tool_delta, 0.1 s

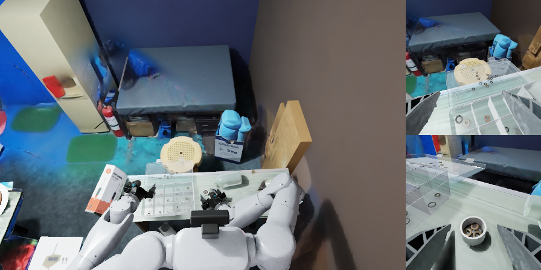R -10 1271 499, -45 50 74, 86 0 52, 60. L -304 1109 485, 18 58 80, 97 1 -23, 83. Camera 1284, -2 82 57, 100 2 0

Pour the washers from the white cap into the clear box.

R500500500500500500481
